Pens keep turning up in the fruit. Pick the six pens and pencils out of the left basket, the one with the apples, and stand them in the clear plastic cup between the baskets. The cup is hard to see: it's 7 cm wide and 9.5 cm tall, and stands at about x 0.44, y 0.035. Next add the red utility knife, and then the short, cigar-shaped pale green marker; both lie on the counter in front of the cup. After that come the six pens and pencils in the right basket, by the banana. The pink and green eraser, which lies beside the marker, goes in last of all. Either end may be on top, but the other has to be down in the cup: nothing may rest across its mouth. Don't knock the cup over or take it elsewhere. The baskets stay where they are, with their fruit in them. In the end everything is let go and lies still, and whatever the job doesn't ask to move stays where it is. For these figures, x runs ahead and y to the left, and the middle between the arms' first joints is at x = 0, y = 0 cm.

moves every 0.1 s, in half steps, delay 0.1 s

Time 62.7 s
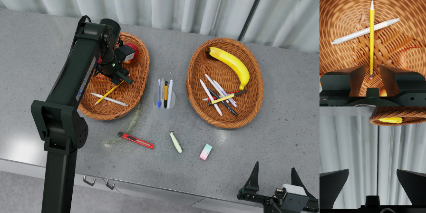C565 R570650281517506598402500517084 L462683361505600508422499563027

L504504493
L504504493
L504504493
L504504493
L504504495
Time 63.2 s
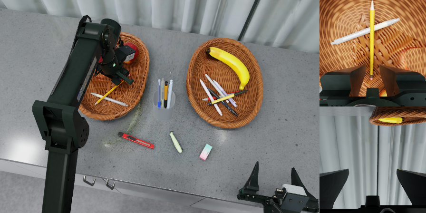C565 R570650281517506598402500517084 L463684361504600507423499563027

L503502497
hold
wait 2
L500506500
L500512500
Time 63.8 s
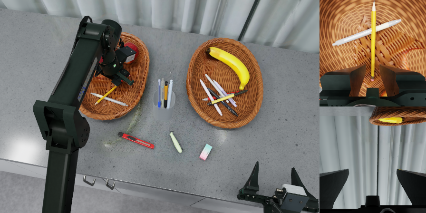C565 R570650281517506598402500517084 L463684360504600506423500563027

L500516500
L499514502
L499510504
L499510502
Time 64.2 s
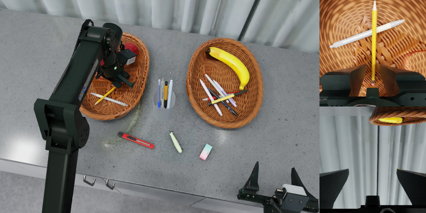C565 R570650281517506598402500517084 L463687360504600505423500563027

L499512502
L499512502
L499512502
L499504502
